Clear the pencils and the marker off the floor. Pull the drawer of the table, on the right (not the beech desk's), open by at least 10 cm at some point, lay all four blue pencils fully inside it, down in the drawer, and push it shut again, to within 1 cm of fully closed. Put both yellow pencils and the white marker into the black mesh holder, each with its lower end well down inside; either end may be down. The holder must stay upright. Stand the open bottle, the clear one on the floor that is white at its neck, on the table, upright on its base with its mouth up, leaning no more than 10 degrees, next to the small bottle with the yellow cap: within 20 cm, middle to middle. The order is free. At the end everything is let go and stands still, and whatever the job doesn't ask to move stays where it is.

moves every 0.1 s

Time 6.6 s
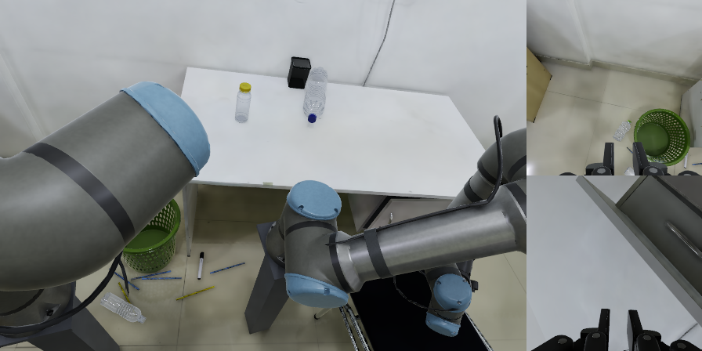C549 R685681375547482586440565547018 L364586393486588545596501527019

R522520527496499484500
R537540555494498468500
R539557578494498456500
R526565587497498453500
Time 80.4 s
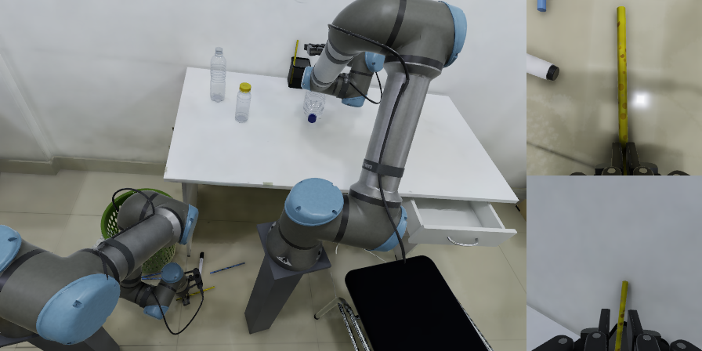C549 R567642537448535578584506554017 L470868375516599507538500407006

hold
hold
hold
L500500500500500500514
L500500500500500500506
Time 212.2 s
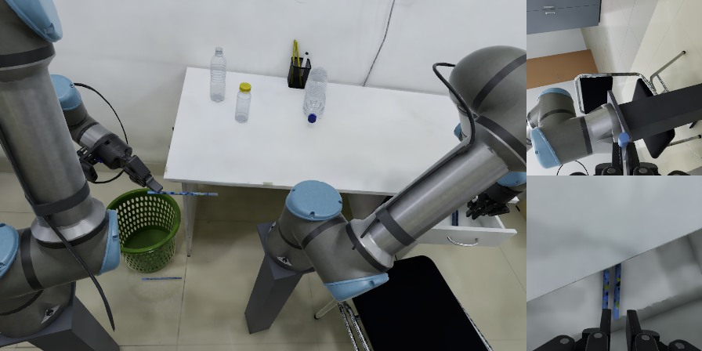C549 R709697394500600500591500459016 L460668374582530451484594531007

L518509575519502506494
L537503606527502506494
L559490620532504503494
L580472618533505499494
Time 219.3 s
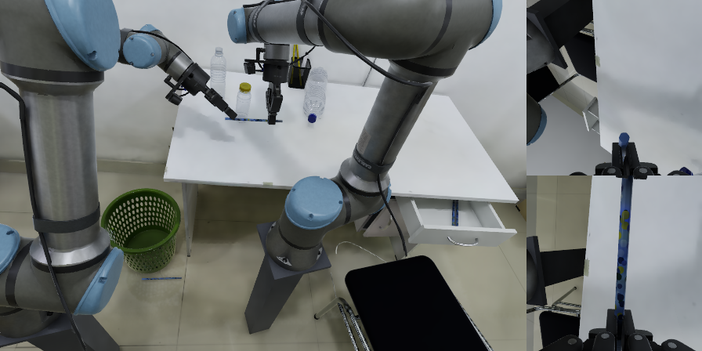C549 R532657437505587450490550586007 L503654436580553472491557581006

R500500500500500500493 L499500500500500500513
L499500500500500500513
hold
R500498500 L497496501
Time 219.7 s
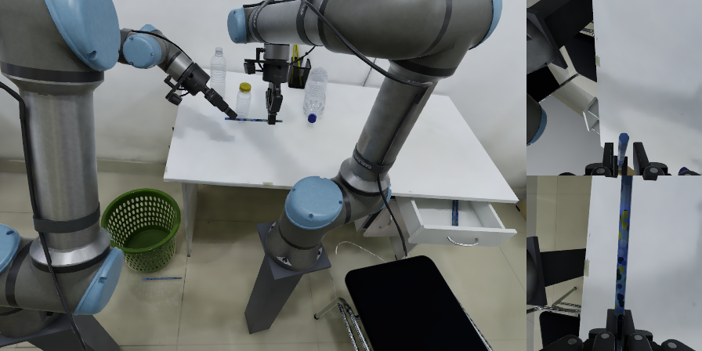C549 R532657437505586450490550586007 L503654436580553472491557581019

R500497500 L494493502
R500497501 L494493502
R500494501 L494490502
R500491501 L494487502
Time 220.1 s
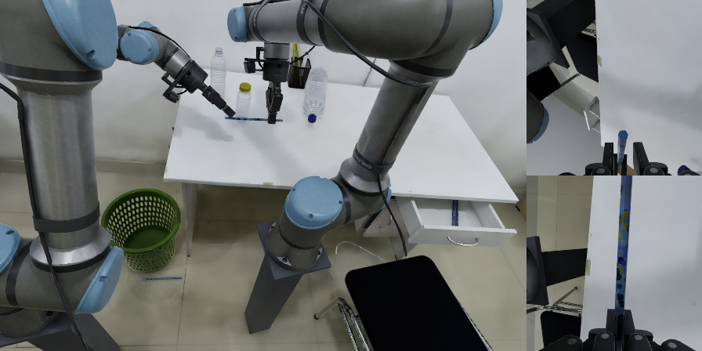C549 R532656437505586450490550586007 L501651436580553472491558581019

R500491500 L495486503
R500490501 L496486502
R500488501 L496485502
R500489501 L496486501
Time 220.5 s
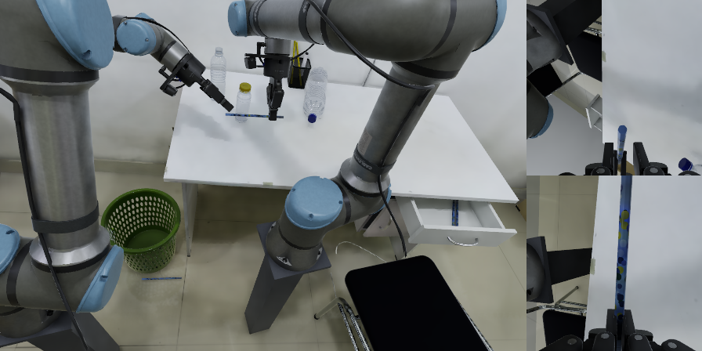C549 R532653437505586450490550586007 L499647437580553472491558581019

R500488501 L497486501
R500487501 L498485501
R500489501 L498488501
R500495500 L499494501
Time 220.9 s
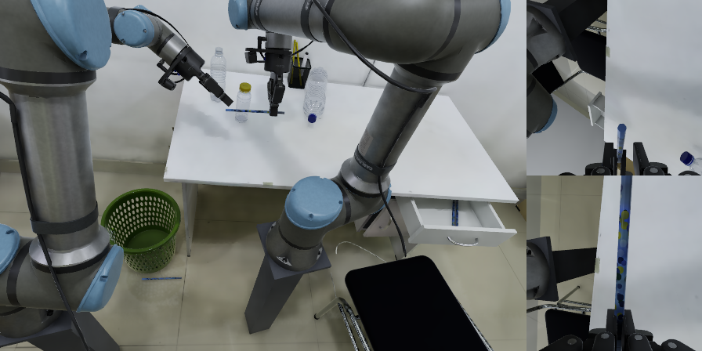C549 R532649437505586450490550586007 L499643437580553472491558581019

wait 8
R503501502
R513504508501500501493
R528508516502500503493
R544511524504500505493
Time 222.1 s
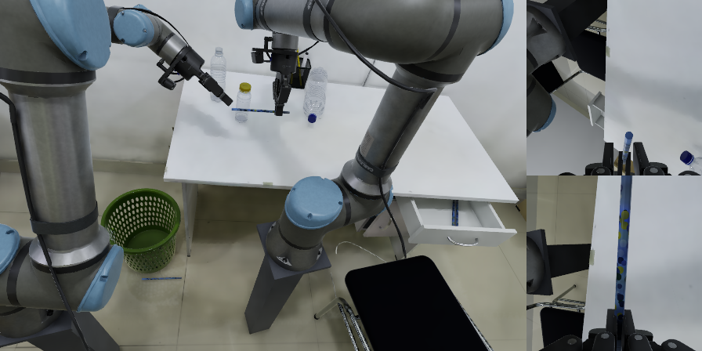C549 R538651440504587452489548587007 L499642437580553472491557581019

R560515527505500505493
R576517528506499505493
R591520525507499505493
R605521518507499505493
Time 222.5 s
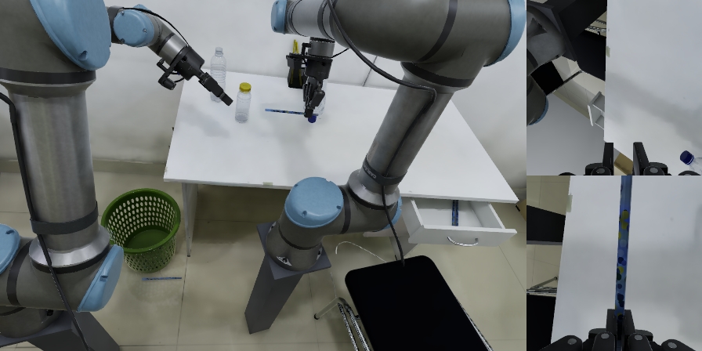C549 R567657449498591459485541590007 L499642437580553472491557581019

R616522508507499504493
R625522495507499502493
R629522481507499501493
R630521466506499500493
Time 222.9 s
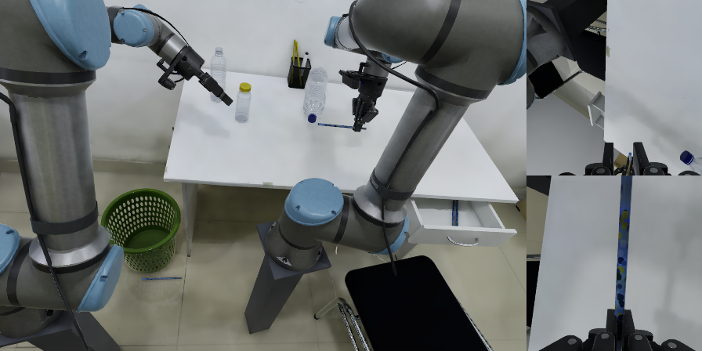C549 R611665446496594467483532593007 L499642437580553472491557581019

R627521450504498499493
R621519438503498498493
R611518427502499497493
R597516421
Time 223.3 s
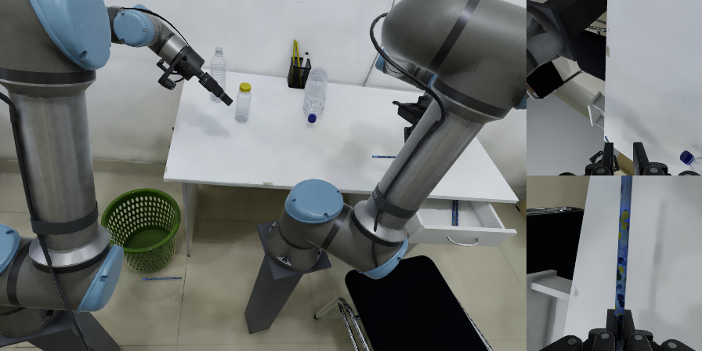C549 R654671423499596471482529594007 L499642437580553472491557581019

R582513420499500498493
R566512424
R552509435498500498493
R536507449
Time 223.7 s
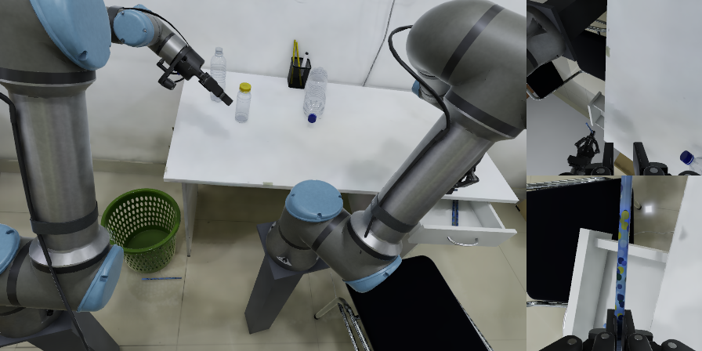C549 R677675397501595469483531594007 L499642437580553472491557581019

R521504468
R509502485
R502502496
hold
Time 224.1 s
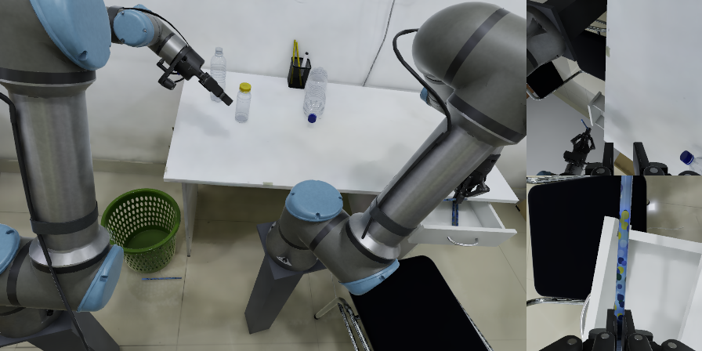C549 R681676391502595469483531594007 L499642437580553472491557581019

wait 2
R517509503506506500493
R555528507518520498493
R592544504529533497493
R589541497527531497493
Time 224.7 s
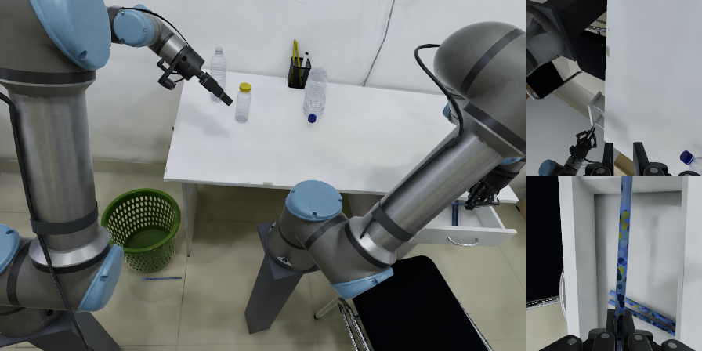C549 R701686392499600491509509599007 L499642437580553472491557581019

R550522494515517498493
R514506498504504499493
hold
hold
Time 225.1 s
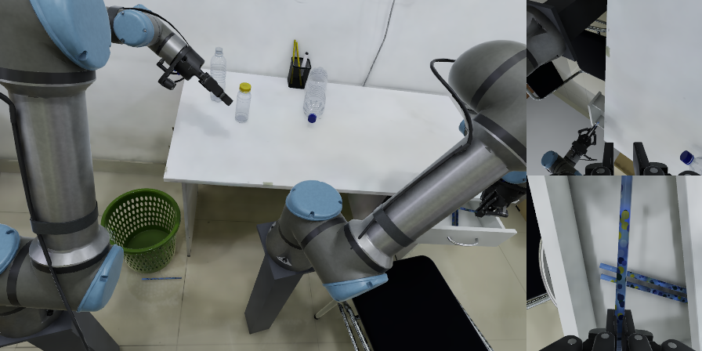C549 R709690391500600500518500598007 L499642437580553472491557581019

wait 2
R498505500
R497510500
R496515500
R496516500
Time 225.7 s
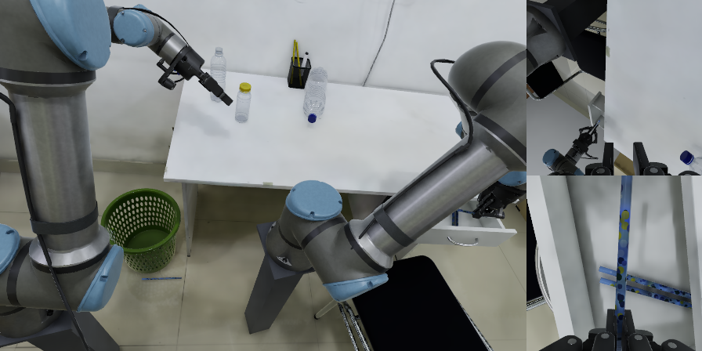C549 R709692391500600500517500598007 L499642437580553472491557581019

R494515500500504500493
R492515500500508500493
R490513501500515500493
R489513502500518500493
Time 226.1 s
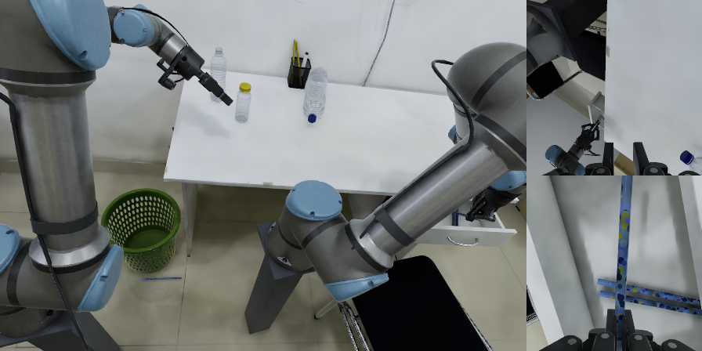C549 R706697391500600500529500596007 L499642437580553472491557581019

R488511502500520500493
R487511502500520500493
R487511501500520500493
R488510502500520500493
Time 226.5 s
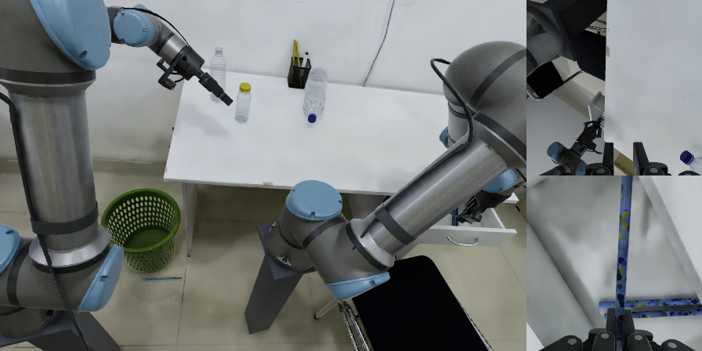C549 R701701392500600500552500585007 L499642437580553472491557581019

R489510502500520500493
R488509502500520500493
R488510501500520500493
R487511501500520500493
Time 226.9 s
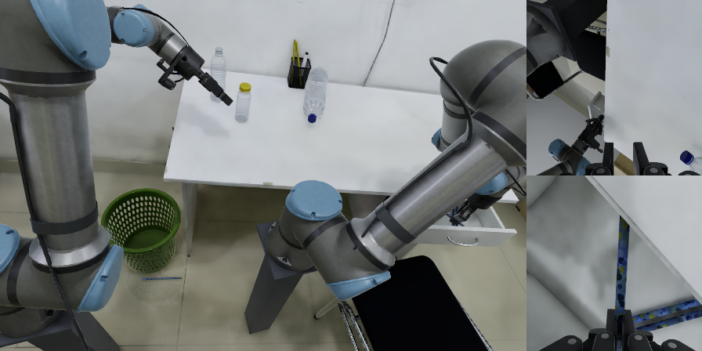C549 R697705392500600500572500569007 L499642437580553472491557581019

R488510502500520500493
R487511502500520500493
R490512502500517500493
R491513502500514500493
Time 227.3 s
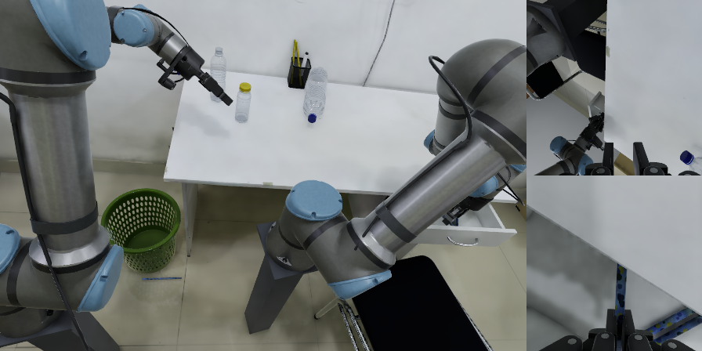C549 R693708393500600500586500551007 L499642437580553472491557581019

R495512501500508500493
R497511500500503500493
R499507500501500500514
R499504500500500500509
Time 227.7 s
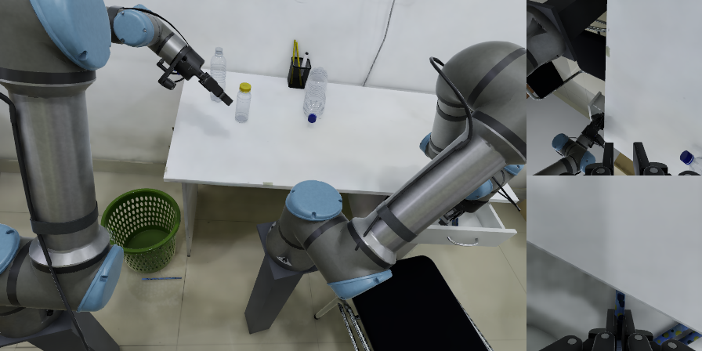C549 R692711393500600500588500547011 L499642437580553472491557581019

R499501500500500501509
hold
R501496500
R501491499
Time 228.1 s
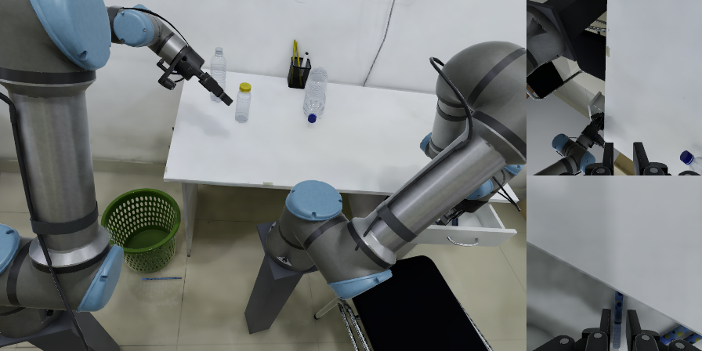C549 R692711393500600500588501547016 L499642437580553472491557581019

R501486499
R501484500
R501485500
R501485500
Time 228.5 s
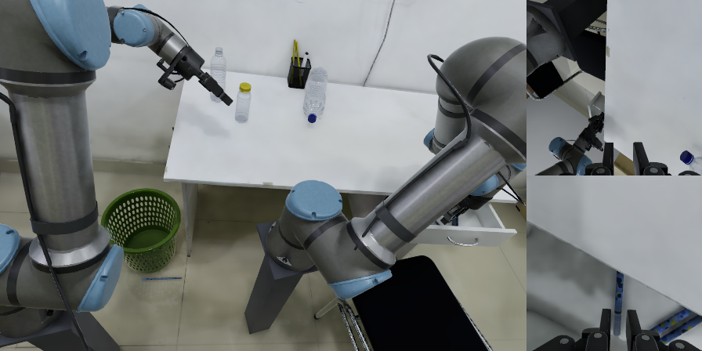C549 R692707393499600500588501547016 L499642437580553472491557581019

R501485500
R501484501
R501484501
R501484501
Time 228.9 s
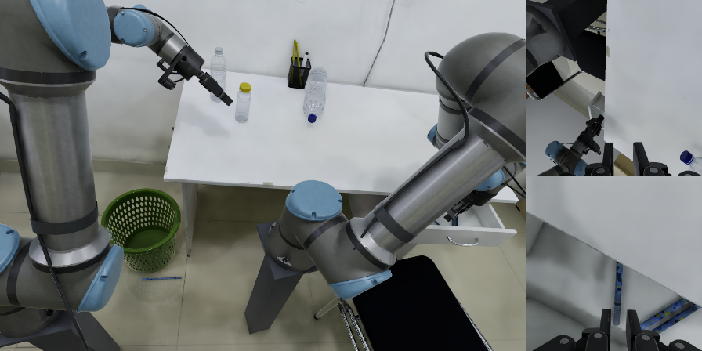C549 R692701393499600500588501547016 L499642437580553472491557581019

R500485500
R500485500
R501490500
R501495501
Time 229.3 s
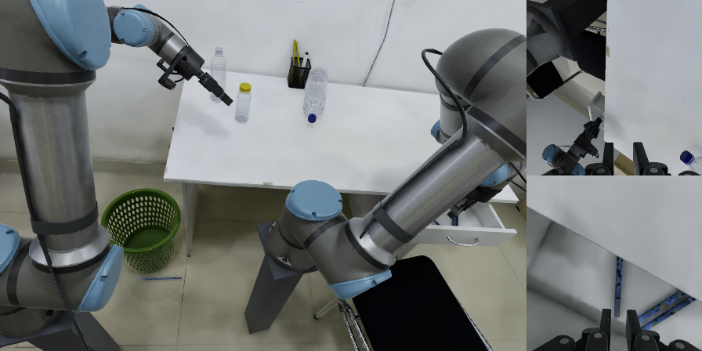C549 R692697393500600500588501547016 L499642437580553472491557581019

hold
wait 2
L504507490500502501500
L515525463500509504500
L528552422500519509500
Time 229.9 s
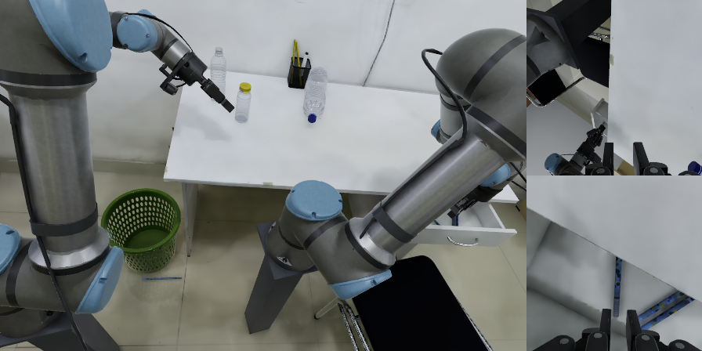C549 R692697393500600500588501547016 L501648430576555467494557582019

L533575380500529513500
L520554411500521510500
L511559393501525511500
L497568369502532514500
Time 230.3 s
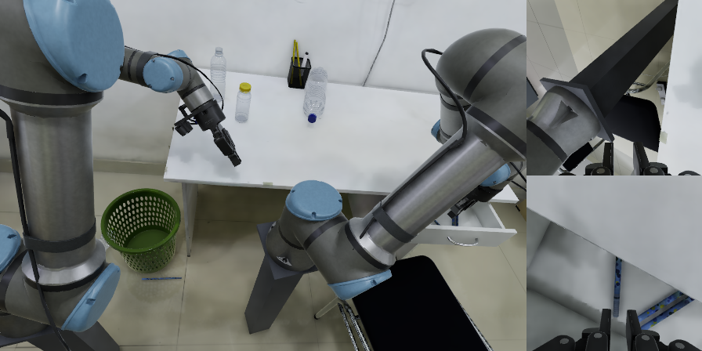C549 R692697393499600500588501547016 L508670392554565447512557581019

L497561381501529512500
L478556382502530512500
L458556372503535513500
L460549385502531511500
